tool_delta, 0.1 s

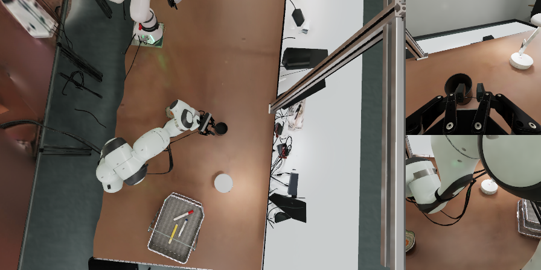R 75 1388 167, 69 63 -36, -46 -1 -89, 25. Camera 1531, 0 100 10, 100 0 0

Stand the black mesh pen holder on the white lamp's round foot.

R501498534501500500501
